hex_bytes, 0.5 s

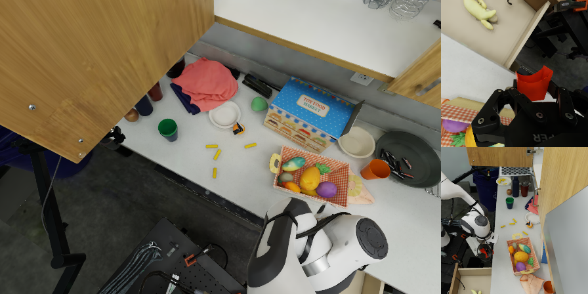R 228 746 4, -13 99 0, -99 -13 -10, 63. Camera 1053, 0 92 40, 100 0 0

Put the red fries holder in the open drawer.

A967239207F384D4F66D7
